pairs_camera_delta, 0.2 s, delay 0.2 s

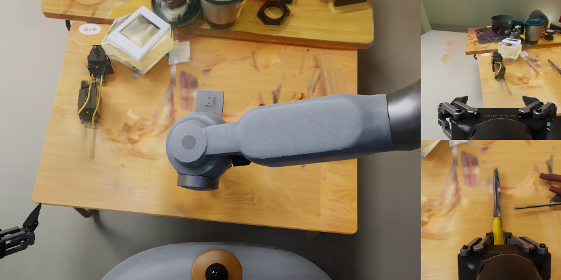R -2 35 1011, 2 9 100, 100 9 -3, 18. L -322 90 846, 19 -56 81, 97 25 -6, 102. Camera 979, 0 -34 -94

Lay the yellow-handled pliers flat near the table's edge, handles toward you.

R: position x=+1 y=+0 z=+3 rotation rx=+0.3 ry=+0.0 rz=+0.4 grip=+11
